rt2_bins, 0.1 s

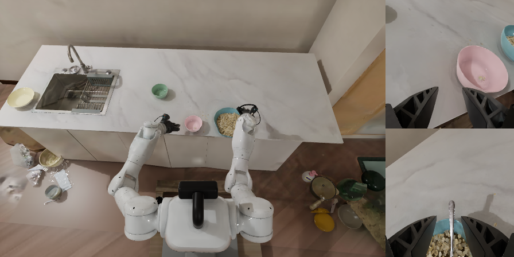R 682 -310 113, 76 -23 -61, -53 -76 -38, 31. L 602 138 75, 59 -46 -66, -41 -88 25, 31. Camera -124 6 1239, 52 2 -86, 1 -100 -1

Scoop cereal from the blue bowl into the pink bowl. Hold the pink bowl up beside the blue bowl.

0 129 127 129 127 127 128 147 126 131 129 128 128 128 148
